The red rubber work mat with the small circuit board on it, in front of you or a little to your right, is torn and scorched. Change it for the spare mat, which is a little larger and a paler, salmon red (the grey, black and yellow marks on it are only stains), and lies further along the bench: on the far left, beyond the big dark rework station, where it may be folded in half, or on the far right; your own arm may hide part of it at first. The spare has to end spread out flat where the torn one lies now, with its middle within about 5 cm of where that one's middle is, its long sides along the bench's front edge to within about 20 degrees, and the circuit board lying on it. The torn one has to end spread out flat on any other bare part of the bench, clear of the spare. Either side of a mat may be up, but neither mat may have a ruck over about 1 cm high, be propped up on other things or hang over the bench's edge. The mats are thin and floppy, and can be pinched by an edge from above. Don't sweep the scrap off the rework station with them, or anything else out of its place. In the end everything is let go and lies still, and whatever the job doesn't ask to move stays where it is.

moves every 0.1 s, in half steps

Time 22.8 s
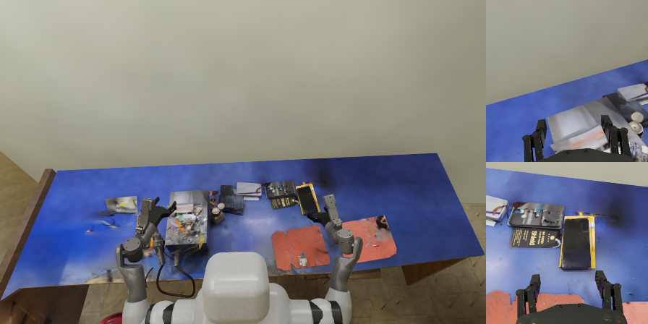C555 R579806393481560578597498525073e575796269 L413778395525530592597499474072e404792263

R498504496e502500494
R495514488500500496500e503496480
R489528474498500492500e506492460
R480540461498498492500e509488442
R474548447498498492500e513480425
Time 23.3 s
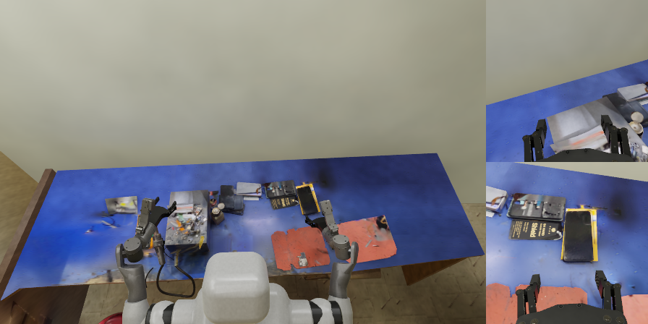C555 R577811388484561578597494524073e576793261 L413778395525530592597499474072e404792263

R471556435496500494500e514470413
R465558426494502496500e516462409
R462558416492504498500e516454407
R458554410490504500500e514446411
R462550406490508502500e514442417
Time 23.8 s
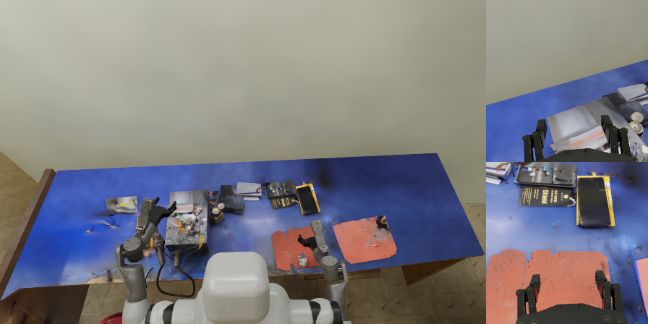C555 R569824369489564576598494520073e580783240 L413778395525530592597499474072e404792263

R466542407488510505500e513440425
R470538411486510507500e513442439
R477528425488510507500e512448451
R481522441490508504500e508460466
R488512464494504502500e505474480
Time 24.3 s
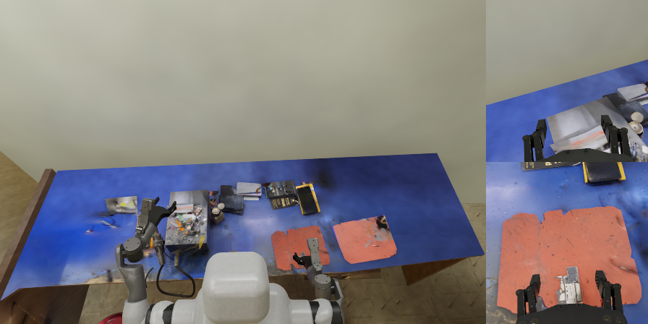C555 R564831352493570571599500511073e582772227 L413778395525530592597499474072e404792263

R493504484e502488492
R498500496
hold
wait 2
R500514500498498500490
R500528502494496498490
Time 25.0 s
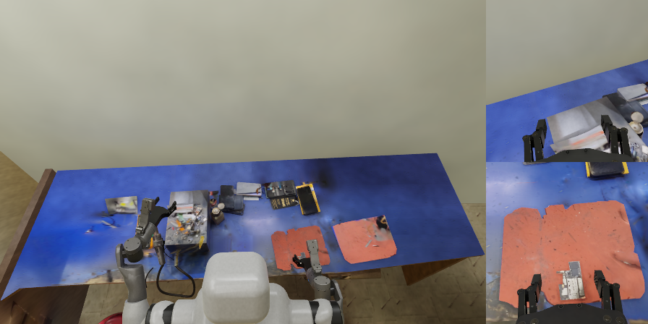C555 R563833350492572569599500511067e583771227 L413778395525530592597499474072e404792263

R504556504490494498493
R504574506488492499500
R506566504490494498500
R502546504
R500528502
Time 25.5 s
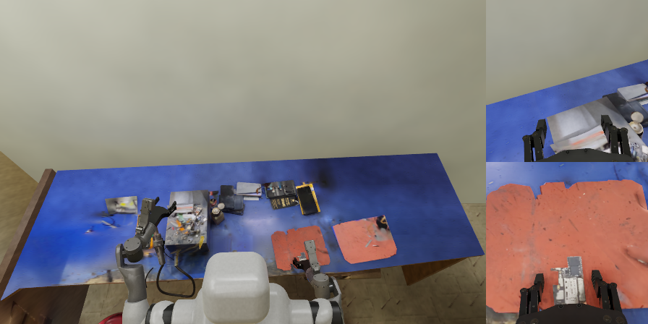C555 R564847351490576564599500515063e586775232 L413778395525530592597499474072e404792263

R500518500
R500508500
R500506498
R500506498
R500506498
R500506496
R500506496
R500506496
R502506498
R502506498
R500506496
R500506496
R500506496
R502506498
R502502496
R500500496
R500500496498500500469
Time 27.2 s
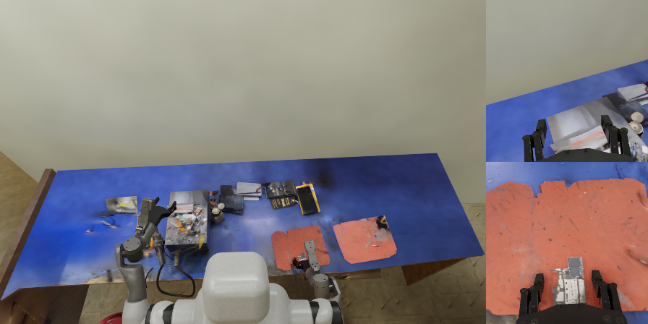C555 R564848352490576564599500515058e586775233 L413778395525530592597499474072e404792263

R502500496498500500469
R500502498500500500479
R500502498500500500490
R500502498498500500490
R500502498498500500490
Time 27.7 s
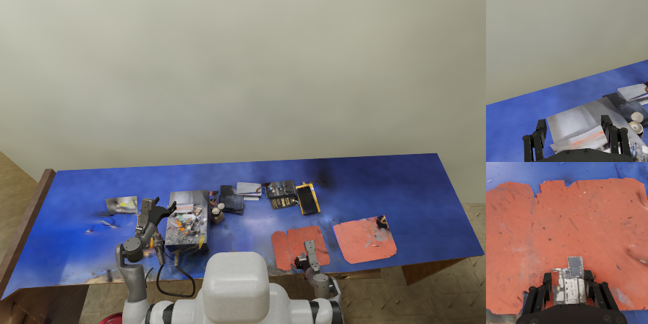C555 R564848351490576564599500515043e586775233 L413778395525530592597499474072e404792263

R500486498
R500472498
R502458504
R502456506
R502472506
